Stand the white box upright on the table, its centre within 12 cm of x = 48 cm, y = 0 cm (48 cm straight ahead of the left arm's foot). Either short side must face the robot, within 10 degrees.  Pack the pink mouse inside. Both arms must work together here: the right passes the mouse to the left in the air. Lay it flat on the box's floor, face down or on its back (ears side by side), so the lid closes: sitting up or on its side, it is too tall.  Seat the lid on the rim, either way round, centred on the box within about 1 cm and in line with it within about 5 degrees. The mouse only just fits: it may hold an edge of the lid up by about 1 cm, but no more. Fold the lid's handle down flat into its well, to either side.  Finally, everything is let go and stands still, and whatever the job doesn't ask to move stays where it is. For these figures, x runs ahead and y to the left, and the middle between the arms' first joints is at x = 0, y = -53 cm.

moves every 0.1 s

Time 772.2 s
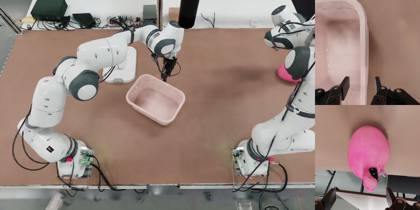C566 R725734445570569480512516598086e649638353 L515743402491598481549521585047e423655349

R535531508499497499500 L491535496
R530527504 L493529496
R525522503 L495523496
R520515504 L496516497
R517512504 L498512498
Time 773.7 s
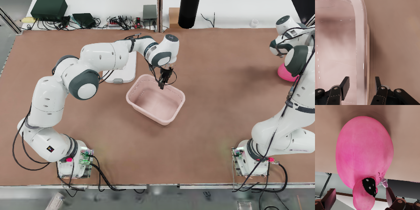C566 R738747443570569480510517598086e654644358 L511760400490598481549521585047e422655350

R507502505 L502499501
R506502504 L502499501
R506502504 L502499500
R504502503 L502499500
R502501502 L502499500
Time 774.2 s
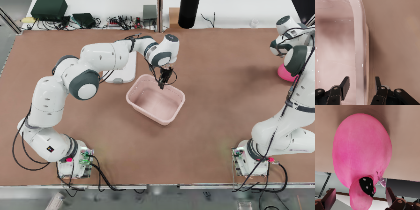C566 R739748444570568481510517598086e655645359 L511760400490598481550521584047e422655350

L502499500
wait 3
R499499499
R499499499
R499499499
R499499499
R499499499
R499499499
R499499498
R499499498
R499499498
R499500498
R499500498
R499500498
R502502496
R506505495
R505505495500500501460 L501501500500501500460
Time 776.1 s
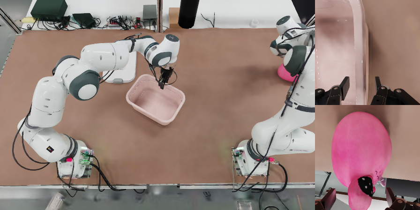C566 R740748444571568481510517598086e655645359 L512760400490598482549521584047e422655350

R504505496500500501460 L501500500500501500460
R502505498500499501460 L501500500500501500460
R501504499500499501460 L500500500500500500469
R500504499500499501460 L500500500500500500484
R501504499501499501460 L500500501501500500486
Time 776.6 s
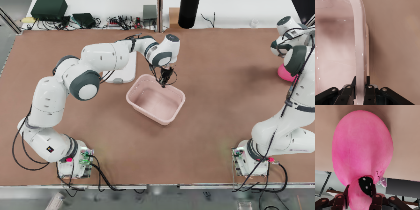C566 R741748444571568480510518598035e655645359 L512760400490598481550521584014e422655350

R501504499501500501464 L500500501501500500486
R501504499501500501467 L500500501501500500486
R500504499501500501467
R500504499500500501467
R500503499
R500503499
R500503499
R500503499
R495486492500503500490 L500482501
R490468485501505501490 L500463501501502500490
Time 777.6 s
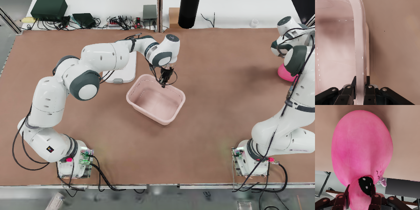C566 R741748444571568481510517598034e655644358 L512759400490598482550521584014e422654349

R483448476501508501490 L495442501501503500490
R476430469501511501490 L488424500500504501490
R466429468501512502490 L472430500499507502490
R458438470501512503490 L461444500499509502490
R454450472500511503490 L452461500498511501490
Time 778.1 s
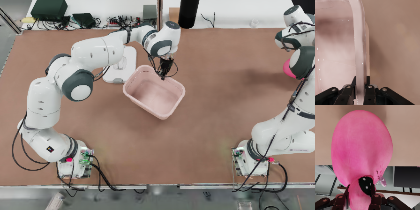C566 R736727437570568476519515597034e651636350 L509739403490598485556518581014e419648346

R462467478500509503490 L456478498498509501490
R459476480500511503490 L450489496497509502490
R455480481501514503490 L447493494497509502490
R449480481501517503490 L443495494498510501490
R455481485502514502490 L452494494499507501490
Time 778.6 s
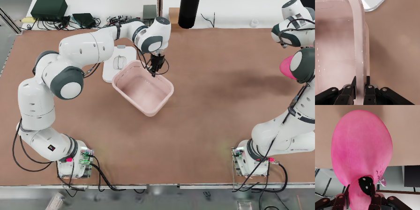C566 R724719431565569468529516594034e647632344 L495737406487598485565520574014e411641344

R453482488502514502490 L450493494499507500490
R450484490502514502490 L449492494499508500490
R445486489502516502490 L445493494499510500490
R452488492501513502490 L452493494499508500490
R450488493501514502490 L450493494500508500490
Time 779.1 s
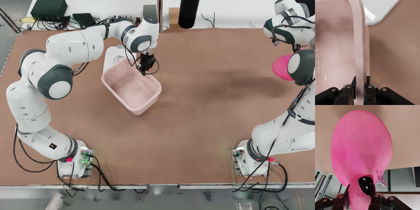C566 R710717428561569462541514590034e644631343 L481737408485598486572521567014e404635341

R448489492502514502490 L449493494500508500490
R443489491502516502490 L444493495500509500490
R451489493501513502490 L451493494500507501490
R449489493501513502490 L449493495500508501490
R447489492501514502490 L449494495500508501490
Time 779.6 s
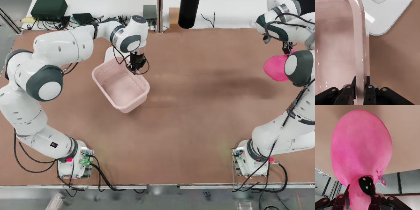C566 R695716425556570456551513585034e641631344 L466736409484598487578521559014e398630336

R443489491501515503490 L445494496500510500490
R451490493501513502490 L452494496500508501490
R449490494501513502490 L450494496501508501490
R446490493500514502490 L449493496501508501490
R441490492500515503490 L445494496501510501490
